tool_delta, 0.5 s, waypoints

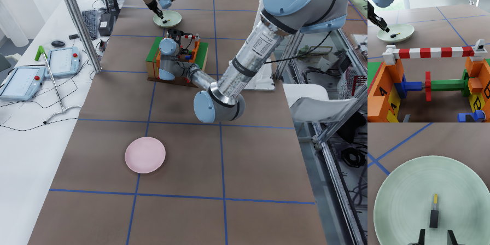R -183 956 1685, 38 87 30, 62 0 -78, 34. L -37 861 1135, 14 65 74, 98 3 -20, 76. Camera 1026, 0 82 58, 100 0 0

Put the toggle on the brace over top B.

R500499556497504505499 L500500500500500500501
